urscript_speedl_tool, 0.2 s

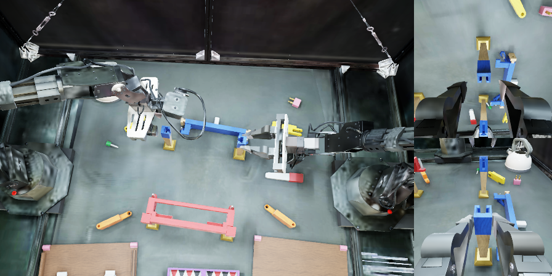R 112 800 284, -92 37 13, 14 0 99, 22. L -116 764 317, 28 96 -4, 15 -1 99, 43. Camera 924, 1 94 35, 100 -1 0

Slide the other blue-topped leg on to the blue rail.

speedl(in_tool([-0.008, 0.008, 0.004, -0.01, 0.01, 0.00]), a=5) # right
rq_move(255) # right
speedl(in_tool([0.000, 0.000, 0.000, 0.00, 0.00, 0.00]), a=5) # left
rq_move(79) # left
